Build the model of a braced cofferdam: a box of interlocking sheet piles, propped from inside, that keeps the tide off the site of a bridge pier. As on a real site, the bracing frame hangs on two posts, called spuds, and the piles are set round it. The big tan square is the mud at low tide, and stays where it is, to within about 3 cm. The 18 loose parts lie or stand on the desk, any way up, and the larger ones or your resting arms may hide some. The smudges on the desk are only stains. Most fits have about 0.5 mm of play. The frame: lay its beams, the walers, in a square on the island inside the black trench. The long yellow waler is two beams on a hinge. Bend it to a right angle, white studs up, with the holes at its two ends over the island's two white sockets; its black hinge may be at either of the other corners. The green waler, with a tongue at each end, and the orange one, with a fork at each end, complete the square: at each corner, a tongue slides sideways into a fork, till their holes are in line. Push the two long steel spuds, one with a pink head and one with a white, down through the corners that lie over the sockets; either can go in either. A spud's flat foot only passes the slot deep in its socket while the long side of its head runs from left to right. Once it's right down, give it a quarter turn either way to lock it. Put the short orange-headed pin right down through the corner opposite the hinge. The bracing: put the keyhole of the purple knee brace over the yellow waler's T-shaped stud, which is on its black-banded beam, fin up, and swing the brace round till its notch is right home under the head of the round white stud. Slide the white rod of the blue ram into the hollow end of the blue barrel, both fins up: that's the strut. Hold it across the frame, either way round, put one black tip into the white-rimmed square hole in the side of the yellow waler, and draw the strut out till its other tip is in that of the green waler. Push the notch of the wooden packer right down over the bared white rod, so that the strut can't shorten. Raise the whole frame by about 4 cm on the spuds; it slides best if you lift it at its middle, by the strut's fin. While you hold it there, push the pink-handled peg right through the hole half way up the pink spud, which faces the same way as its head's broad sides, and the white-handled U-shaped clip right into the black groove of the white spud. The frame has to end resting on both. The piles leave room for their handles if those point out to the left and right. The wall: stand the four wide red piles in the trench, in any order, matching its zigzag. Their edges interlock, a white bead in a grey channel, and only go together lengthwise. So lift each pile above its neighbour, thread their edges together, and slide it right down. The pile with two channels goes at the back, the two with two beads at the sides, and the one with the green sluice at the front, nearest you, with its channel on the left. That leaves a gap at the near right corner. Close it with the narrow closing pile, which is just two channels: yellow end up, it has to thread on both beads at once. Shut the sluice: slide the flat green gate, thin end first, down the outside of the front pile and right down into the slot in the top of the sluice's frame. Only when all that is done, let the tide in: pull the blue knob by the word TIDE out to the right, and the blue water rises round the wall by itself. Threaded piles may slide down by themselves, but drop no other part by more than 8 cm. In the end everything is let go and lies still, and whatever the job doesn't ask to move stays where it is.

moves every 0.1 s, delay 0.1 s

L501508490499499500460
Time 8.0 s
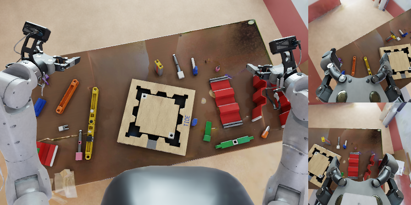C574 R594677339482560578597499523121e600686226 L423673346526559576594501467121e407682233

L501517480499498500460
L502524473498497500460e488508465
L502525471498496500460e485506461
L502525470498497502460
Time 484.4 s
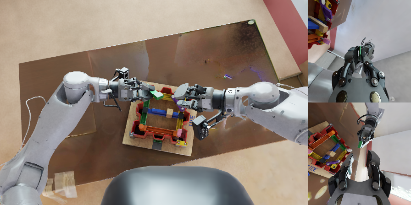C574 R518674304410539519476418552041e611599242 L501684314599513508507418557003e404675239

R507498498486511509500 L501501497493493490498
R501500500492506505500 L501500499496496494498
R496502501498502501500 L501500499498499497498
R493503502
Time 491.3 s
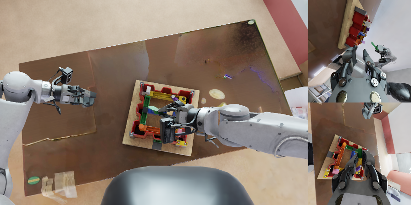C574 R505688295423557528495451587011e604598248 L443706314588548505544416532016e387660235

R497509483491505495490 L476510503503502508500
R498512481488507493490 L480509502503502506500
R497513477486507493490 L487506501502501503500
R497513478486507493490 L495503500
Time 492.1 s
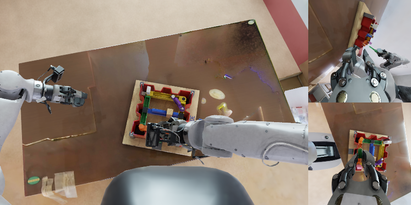C574 R505698280442580518510485598011e597595251 L434710315583555505552419526016e385654237

R499511489492504496490 L498501500
R499512494495503497490 L498500500
R500514496495503497490 L498500500
R501516494494503496490 L498500500e497492501
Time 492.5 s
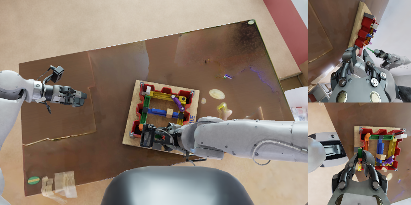C574 R504702276448584513516495599011e594596254 L434710315583556505553419526016e385654237

R501512496496503497490 Le497491502
R500509498 L497501500
R500508500 L498501500
R501509501
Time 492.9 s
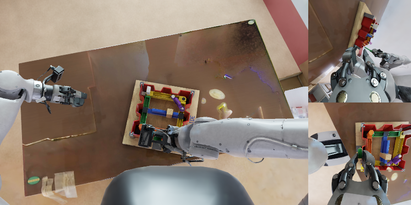C574 R504707274451587510519500598011e591598256 L434710315583556505553419526016e384652238

R502509502 L498501500
R502509501 L498501500
R501507501 L498501500
R501504500
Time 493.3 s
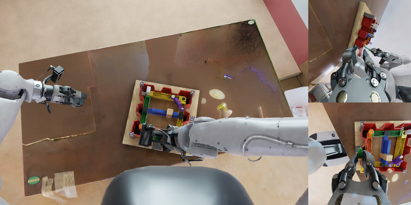C574 R504710275451587510519500598011e590600258 L434710315583556505553419526016e384651238

R501502500 Le498494501
Le498494501
hold
hold
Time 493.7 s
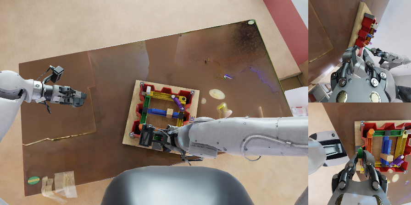C574 R504711275451587510519500598011e590600258 L434710315583556505553419526016e384650238

hold
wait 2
R501503502
R502506504
R502507504
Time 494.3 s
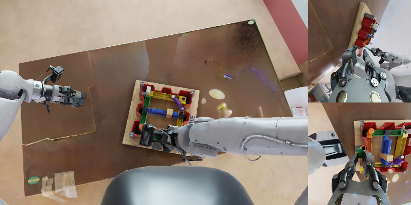C574 R505712276452587510519500598011e590601258 L433710315583556505553419526016e384650238

R502507503501500501490
R501507501
R502507500
R501505500
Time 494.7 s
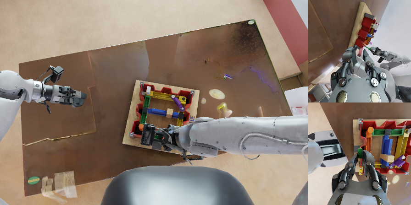C574 R505715277451586510519499598011e590603259 L433710315583556505553419526016e384650238

R500505500
R500503500
hold
hold
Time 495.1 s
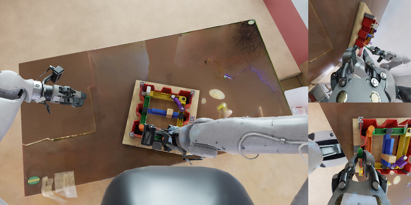C574 R505716276451586511519499598011e589604260 L433710315583556505553419526016e384650238

hold
R500504501500500500505
R500508501
R499510500
R499510500
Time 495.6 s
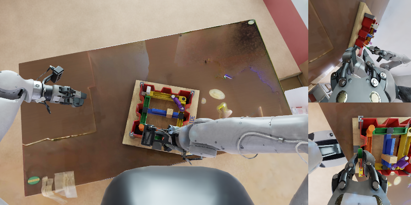C574 R505718277451586511519499598011e589605261 L433710315583556505553419526016e384650238

R500506500
R500506500
R500506500
R500507500
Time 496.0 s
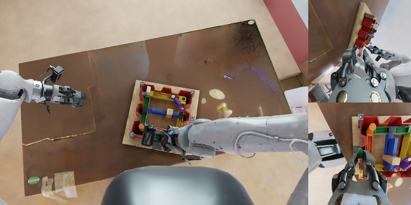C574 R505720277451586511519499598011e588607262 L433710315583556505553419526016e384650238

R500506500
R500506500
R500504500
hold
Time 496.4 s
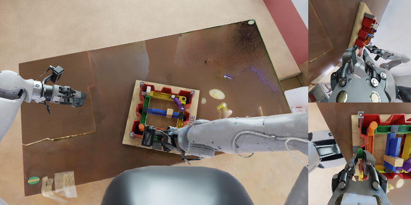C574 R505723277451586511519499598011e587608262 L433710315583556505553419526016e384650238

hold
hold
R501501500501500500514
R501501500501500500512
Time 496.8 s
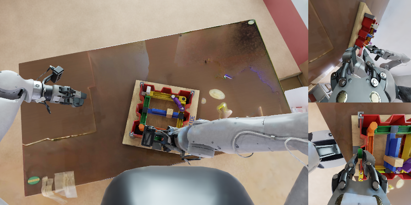C574 R505723277451586511519499598013e587608263 L433710315583556505553419526016e384650238

R500501498500500500508
hold
hold
hold
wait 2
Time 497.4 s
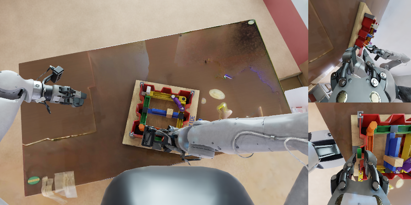C574 R505723277451586512519498598022e588608262 L433710315583556505553419526016e384650238

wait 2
R505490499
R510480498
R505480501497499500500
R497485503495497500500
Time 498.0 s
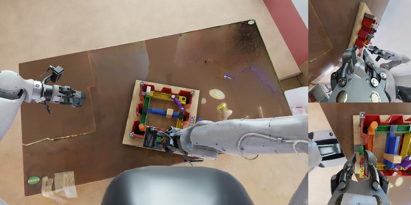C574 R507720275450586510518499598022e589606261 L433710315583556505553419526016e384650238

R493493506496498500500
R494499507498498500500
R495503504498498500500
R497503502
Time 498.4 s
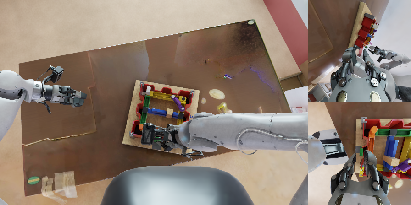C574 R504717276450586502515506599022e589605260 L433710315583556505553419526016e384650238

hold
hold
R501500502
R501500502
hold
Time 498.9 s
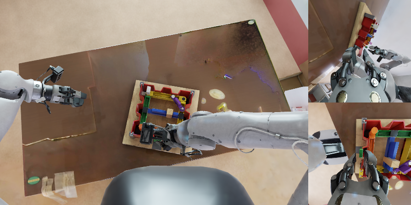C574 R504717276450587502514506599022e588605261 L433710315583556505553419526016e384650238

hold
hold
R501500500500500499477
R500500500500500499477
R500499501500500500488
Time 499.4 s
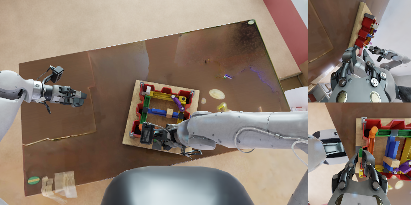C574 R504718276451587501514507599006e588605261 L433710315583556505553419526016e384650238

hold
hold
hold
R500504501
R500509501
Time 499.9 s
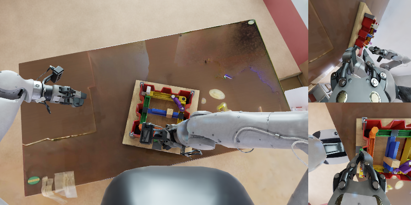C574 R504718276450587501514507599000e588605261 L433710315583556505553419526016e384650238

R500510500
R500508498
R500496499
R500486499
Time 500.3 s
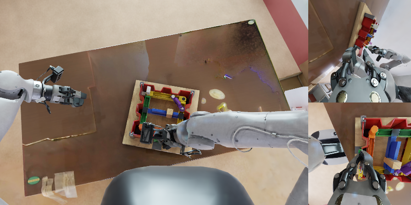C574 R504720276450587502514506599000e587607262 L433710315583556505553419526016e384650238

R500488499
R499494500
hold
hold
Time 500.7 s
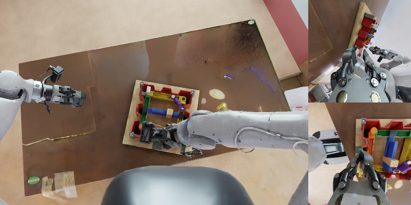C574 R504717276450587502514506599000e588605261 L433710315583556505553419526016e384650238

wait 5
R508490503500500499538
R515479506500501498538
R525482513501501497529
R532490514501501496509
R537496516501501495500
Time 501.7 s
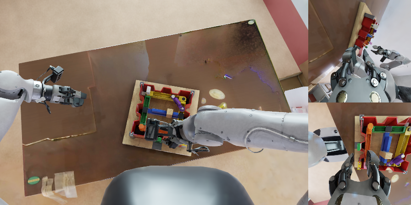C574 R511711278453588501514506599036e592600257 L433710315583556505553419526016e384650238

R524497512501501497500
R524498513501502497500
R530499512500501496500
R537500517500501496500
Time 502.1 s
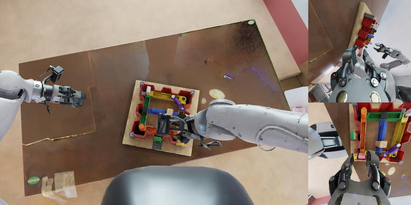C574 R520710282457590502515505599037e596598253 L433710315583556505553419526016e384650238

R526500513501501497500
R526500513501502497500
R530501512500501496500
R537501516501501495500
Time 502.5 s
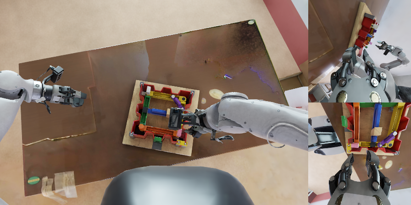C574 R533710287462593502516504599037e600597250 L433710315583556505553419526016e384650238

R525500512501501497500e510503494
R524507511501501497500e509507498
R526515511500501497500
R531521511499502496500
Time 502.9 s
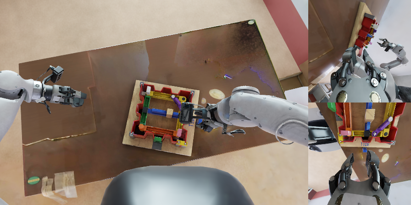C574 R544712293467594504517502599037e603598248 L433710315583556505553419526016e384650238

R520514507499501497500
R511518504500501497500
R507524503
R506526500499500497500
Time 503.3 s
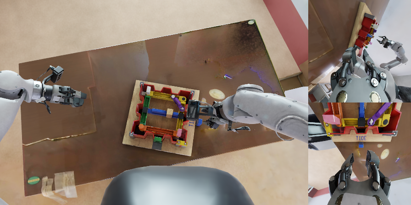C574 R550717296471596505518501598037e604600250 L433710315583556505553419526016e384650238

R506522500
R504517500
R503511500500500499500
R500509500
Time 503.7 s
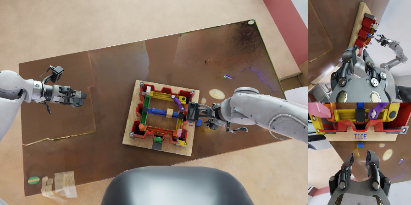C574 R552725296474596504519501598037e602605253 L433710315583556505553419526016e384650238

R499509500
R498510500
R498509500
R498509500
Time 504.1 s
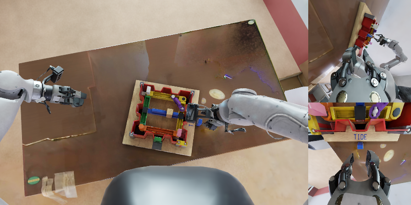C574 R552728297474597504519501598037e601607255 L433710315583556505553419526016e384650238

R499509500
R499506500
R499503500
hold
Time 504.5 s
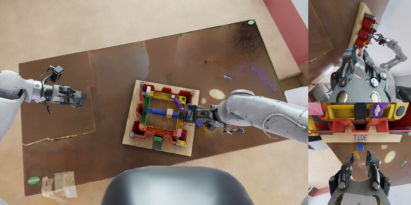C574 R552731296474597504519501598037e600608256 L433710315583556505553419526016e384650238

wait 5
R499508501
R497515502500500499500
R498513499
R497511499
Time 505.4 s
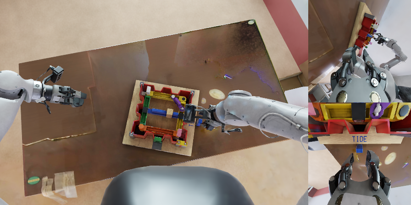C574 R551734297475597505519500598037e599610257 L433710315583556505553419526016e384650238

R497511500
R497511500
R498509500
R499506500
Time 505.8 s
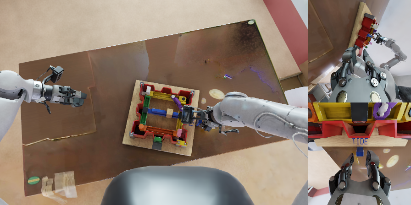C574 R550738297475597504519500598037e597614259 L433710315583556505553419526016e384650238

R499506500
R498506500
R498507500
R498507500
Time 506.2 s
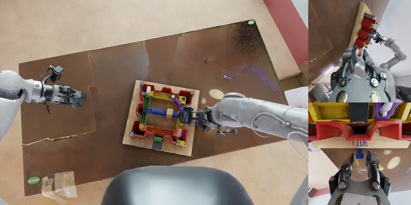C574 R549741297475597504519500598037e597615260 L433710315583556505553419526016e384650238

R499504500
hold
hold
hold
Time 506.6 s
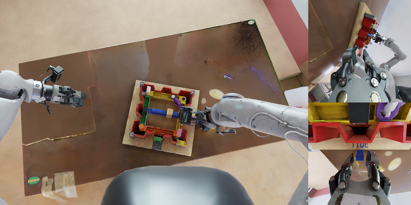C574 R549742297475597504519500598037e596616261 L433710315583556505553419526016e384650238

R500500500500500500463
R500500500500500500463
R500500500500500500476
R500500500500500500477
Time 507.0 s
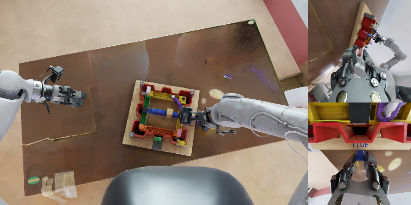C574 R549742297475597504519501598024e596616261 L433710315583556505553419526016e384650238

R500500500500500500477
R500500500500500500477
R503500499
R506500499
R507500499
R509500498
R510500498
R510500498
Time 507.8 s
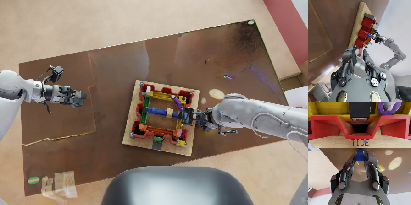C574 R551742297475597504518501598024e597616260 L433710315583556505553419526016e384650238

R506500499
R504500499
R503500499
R503500499
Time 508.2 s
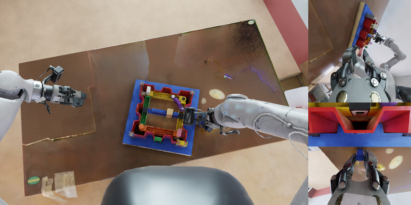C574 R552742297475597504518501598024e598616260 L433710315583556505553419526016e384650238

R503500499
R503500499
hold
hold
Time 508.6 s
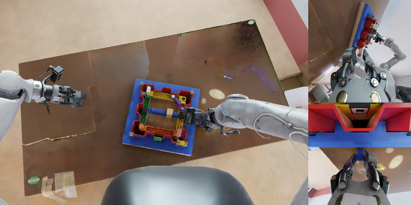C574 R552742297475597504518501598024e598616260 L433710315583556505553419526016e384650238

hold
hold
hold
R501500500500500499514
R501500500500500499512
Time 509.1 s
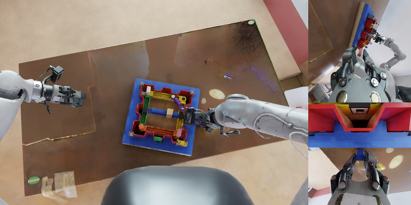C574 R553742297475597504519500598024e598616260 L433710315583556505553419526016e384650238

R500500500500500500510
R496500501
R497500501
R497500501
R497500501
R497500501
R497500501
R498500500
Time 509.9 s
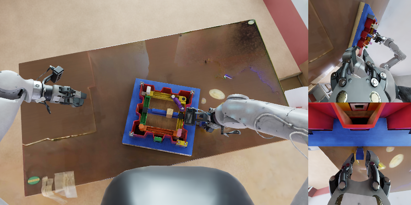C574 R553742297476597504519500598034e598616259 L433710315583556505553419526016e384650238

R498500500
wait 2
R502487499
R505473499
R517459500
R526453500
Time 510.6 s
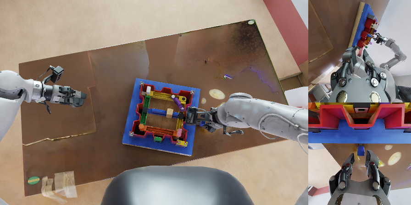C574 R555736296475597503518501598034e601611257 L433710315583556505553419526016e384650238

R532454501
R533457502
R527467501
R520476502
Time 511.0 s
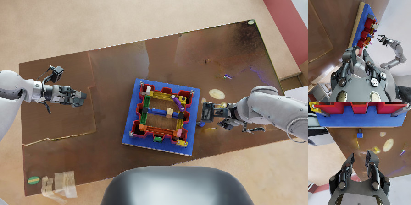C574 R566719295475597503518501598034e608601246 L433710315583556505553419526016e384650238

R509488501
R503495501
hold
hold
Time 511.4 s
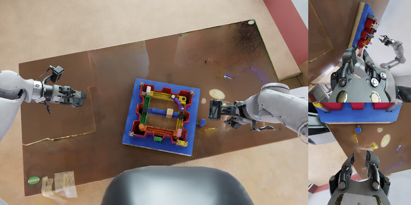C574 R570715296475597504519500598034e610599242 L433710315583556505553419526016e384650238

hold
hold
hold
hold
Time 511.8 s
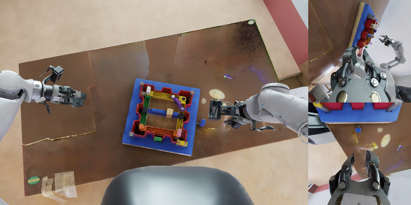C574 R570715296475597504518500598034e611599242 L433710315583556505553419526016e384650238

hold
hold
hold
hold
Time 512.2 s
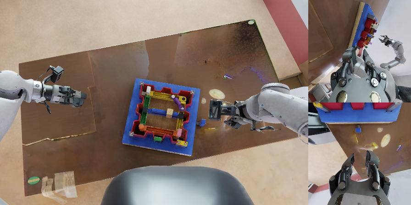C574 R570715296475597504519500598034e611599242 L433710315583556505553419526016e384650238

hold
hold
hold
hold
